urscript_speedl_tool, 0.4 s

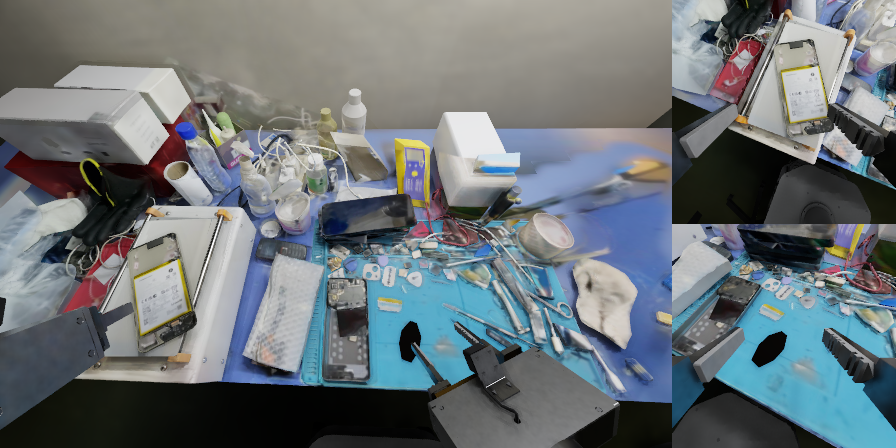R 137 390 31, -28 69 67, 93 2 37, 67. L -277 261 36, -21 85 48, 94 4 34, 78. Camera 466, -3 86 51, 100 3 0

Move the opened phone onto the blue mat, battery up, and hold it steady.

speedl(in_tool([-0.005, -0.014, 0.014, 0.00, 0.00, 0.00]), a=5) # right
rq_move(45) # right
speedl(in_tool([0.003, 0.042, 0.037, 0.08, 0.26, -0.18]), a=5) # left
rq_move(1) # left
